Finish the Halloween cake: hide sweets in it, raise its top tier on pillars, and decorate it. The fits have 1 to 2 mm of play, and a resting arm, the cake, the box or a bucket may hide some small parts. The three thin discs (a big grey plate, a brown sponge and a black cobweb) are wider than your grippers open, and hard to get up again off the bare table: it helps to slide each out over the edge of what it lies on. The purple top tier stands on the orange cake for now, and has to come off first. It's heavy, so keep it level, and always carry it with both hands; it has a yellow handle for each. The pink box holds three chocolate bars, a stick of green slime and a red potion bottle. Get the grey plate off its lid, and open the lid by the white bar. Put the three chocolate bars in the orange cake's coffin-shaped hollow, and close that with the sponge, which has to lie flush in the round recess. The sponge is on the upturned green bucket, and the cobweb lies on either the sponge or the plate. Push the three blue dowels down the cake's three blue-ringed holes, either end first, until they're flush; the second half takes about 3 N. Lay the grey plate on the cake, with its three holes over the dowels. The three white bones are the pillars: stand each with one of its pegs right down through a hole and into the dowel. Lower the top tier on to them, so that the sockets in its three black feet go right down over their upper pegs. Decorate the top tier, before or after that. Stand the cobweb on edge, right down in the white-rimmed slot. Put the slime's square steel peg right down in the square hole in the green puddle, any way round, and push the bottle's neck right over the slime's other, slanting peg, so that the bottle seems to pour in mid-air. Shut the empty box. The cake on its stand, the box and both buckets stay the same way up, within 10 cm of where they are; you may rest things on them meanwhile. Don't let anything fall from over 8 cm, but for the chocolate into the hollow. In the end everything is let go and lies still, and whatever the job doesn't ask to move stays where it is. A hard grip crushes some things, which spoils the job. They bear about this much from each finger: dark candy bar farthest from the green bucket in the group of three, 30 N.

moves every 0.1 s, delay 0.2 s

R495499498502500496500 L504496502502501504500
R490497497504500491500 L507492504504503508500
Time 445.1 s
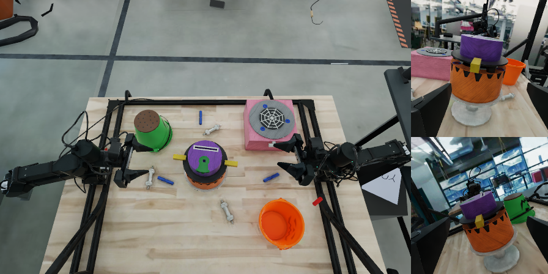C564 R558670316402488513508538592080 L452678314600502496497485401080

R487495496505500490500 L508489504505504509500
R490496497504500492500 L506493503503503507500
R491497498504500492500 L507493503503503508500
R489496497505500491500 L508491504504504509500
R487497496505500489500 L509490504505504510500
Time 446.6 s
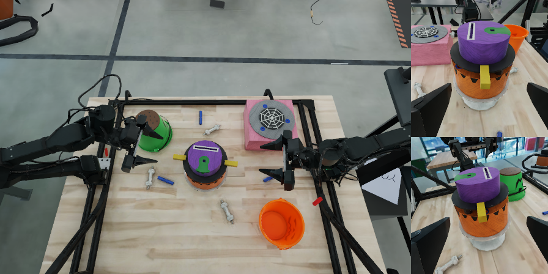C564 R543666312406530513518513597080 L462667320589543486485498401080

R495498499502500496500 L503496502502502504500
R495499499502500496500 L503496502502501503500
R496498499502500496500 L501498500
R496499499502500496500
R496499499502500497500
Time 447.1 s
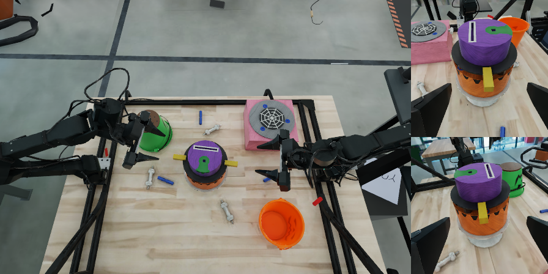C564 R541665311408537514519508598080 L464666320586549485483500401080

R496499499502500497500
R495499499502500496500
R495499498502500496500
R496498498502500496500
R496499499502500496500
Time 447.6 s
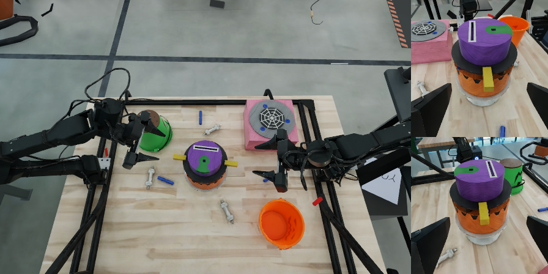C564 R539665310411543516519504598080 L464666320586549485483500401080

R496498499501500496500
R496499499501500497500
R498500500
hold
hold
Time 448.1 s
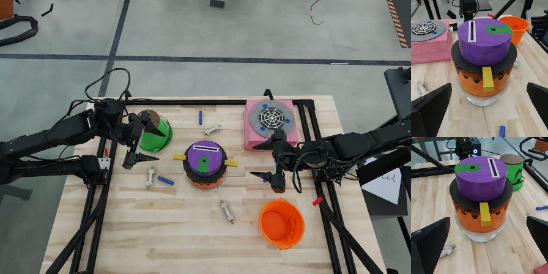C564 R537664309413547516519501598080 L464666320586549485483500401080

hold
hold
R496505501500499499460 L504505500500500501460
R492509502500499497460 L508509498500499503460
R490512502500498496472 L510510497500499503472
R490510501500498497492 L509511498500499503491
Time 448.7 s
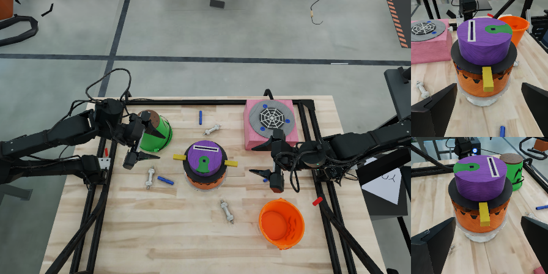C564 R536666310414549516518501598048 L465667320585550485482500402049

R490510501500499497500 L509512498500499504500
R491512502500499497500 L509511498501498504500
R491511502500499497500 L509510497501498503500
R491509502500499497500 L508510498
R494505501 L505506499
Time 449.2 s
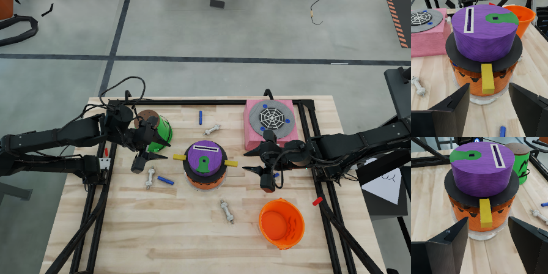C564 R531672311417554514516500599041 L469673319582556488485500401041

R495504501 L505505499500500501500
R494505501500499499500 L505506499500499502500
R494508501 L506506499
R494507501 L505505500
R494505500499499499500 L505505499
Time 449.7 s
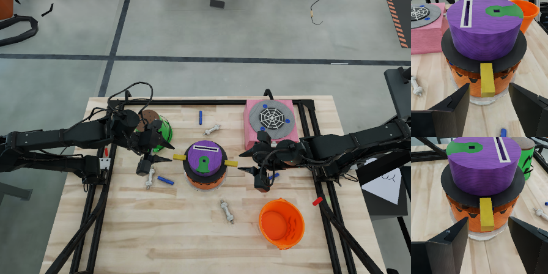C564 R528675312419557512515499599041 L472676317581557488485500401041

R495505502 L504505499500500501500
R496505501 L504505499
R496504500500499499500 L504504500
R496503500 L503503500500500501500
R497502500 L502504500
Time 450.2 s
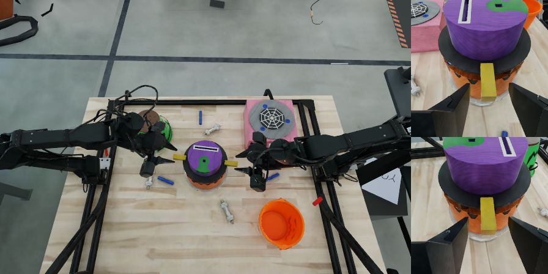C564 R526678312419558512514500599041 L474678317581558488486500401041

R497503501 L503503500
R497504501 L503504500
R497504500 L503504499
R496503500 L503503500
R496503501 L504503500
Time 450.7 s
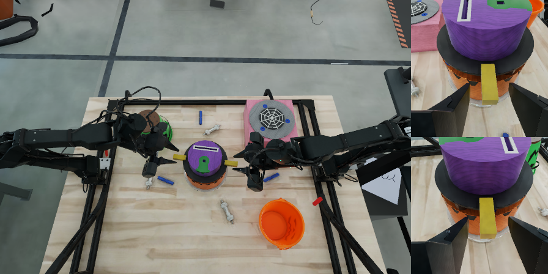C564 R524680312420558511514500599041 L475679317580559488485500401041

R497502500 L504503500
R497503500 L503504500
R497505501 L503504499
R497503500 L503503500
R499502500500500499460 L501502500500499500460
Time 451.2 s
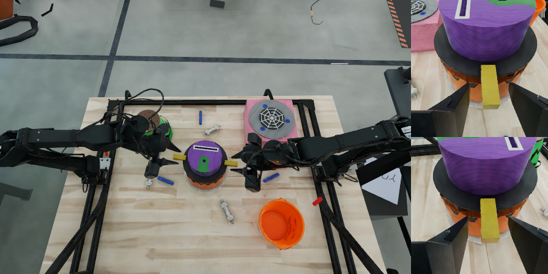C564 R523681312420558511514500599041 L477681317580559488485500401041

R500500500500500499460 L500501501500499500460
R500499500500500500472 L501500501500499500473
R500500501500500500485 L500501500500500500485
R500500500500500500485 L500500500500500500485
R500499499500500500485 L500500501500500501485
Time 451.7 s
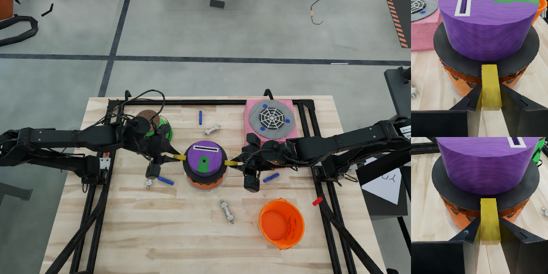C564 R522682312420559511513500599016 L477682317580559489486500401016

hold
hold
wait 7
R499495500 L500494499
R498489498 L498489498
R499487498 L498488497
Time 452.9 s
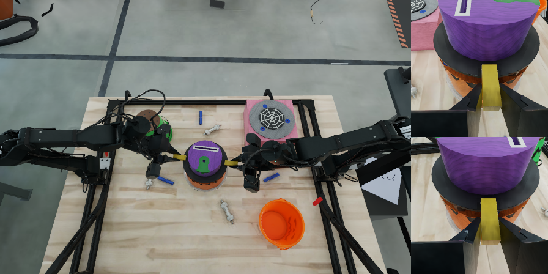C564 R522681312420559511514500599016 L477681317579560489486499401016

R496492494 L496493493
R493495490 L493495490
R492496488 L491497488
R492496488 L492497488
R492496488 L492497488
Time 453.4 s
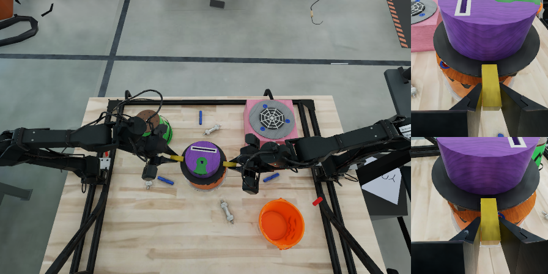C564 R520678309420559511514499599016 L475677313579560489486500401016

R492497487 L491498487
R492497489 L492498489
R492497490 L493498490
R493497489 L492498489
R492498488 L491498487
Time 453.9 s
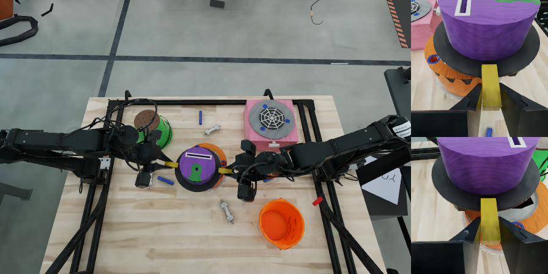C564 R516676303420559511513499599016 L471676308579560489486500401016

R492499488 L492498487
R492498488 L492498488
R492498487 L492499487499500499490
R493498489 L492499489
R493499489 L492500489
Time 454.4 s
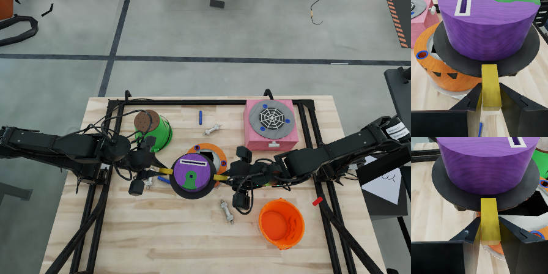C564 R512676297420559511513499599016 L466676301580560489486500401016

R492499489 L492499489
R492501487 L492500488
R492500487 L492501488
R492501488 L492500487499500500490
R492499488 L492500488
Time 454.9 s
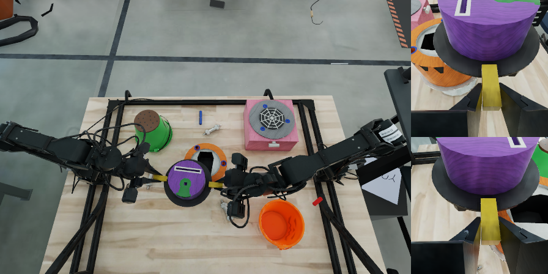C564 R508676291420559512513499599016 L463676296580559489486500401016

R493499489 L493499489
R493501489 L493501489
R493503488 L493503489
R493504488 L492504488
R492503488499500501490 L492504488
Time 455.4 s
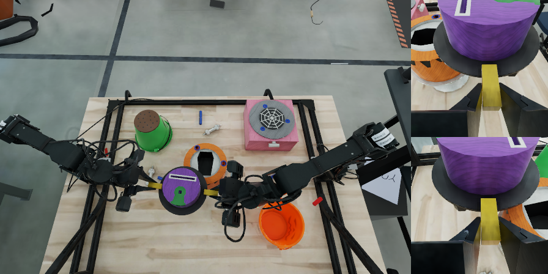C564 R504677285420559511513499599016 L459677290580559489486501401016

R492503489 L492503488499500500490
R493504489 L492503488
R494502489 L493503489
R494505490 L494505490
R494507490 L494508491
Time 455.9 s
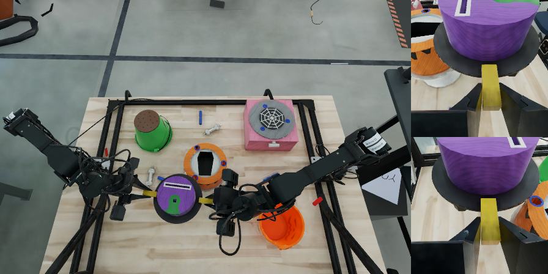C564 R500679279420559511513499599016 L455679284580559489486500401016

R494508490 L494509490
R494508490 L494509490500500501490
R494509490 L494509490
R494509490 L493509490
R495507491 L494509491
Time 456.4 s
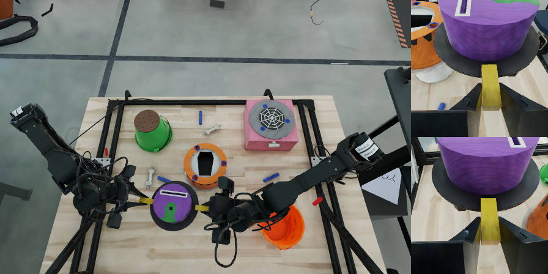C564 R497683274420559511513499599016 L452683279580559489486500401016

R496509493 L495510492
R497511493 L496511493
R496513494 L496513493
R496512493 L496513493
R497512493 L496513493
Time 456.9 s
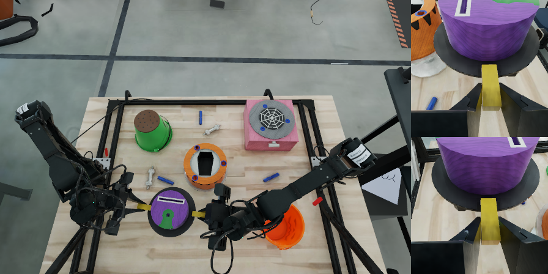C564 R495688271420559511513499599016 L450688275580559489486500401016

R497511493 L496513493
R497511494 L496512494499501500490
R497512494 L497512495
R498513496 L498513495
R498514496 L498515495
